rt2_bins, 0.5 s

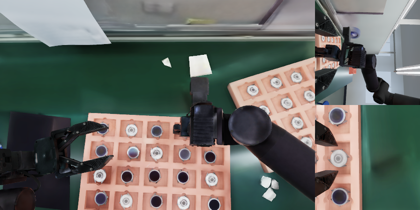R 267 -110 75, 5 0 -100, -8 -100 0, 47. L 218 111 285, 21 -97 10, -98 -21 0, 63. Camera 179 5 785, 24 -2 -97, -2 -100 2

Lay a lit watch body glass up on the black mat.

0 128 128 118 128 128 128 139 128 128 128 128 128 128 100
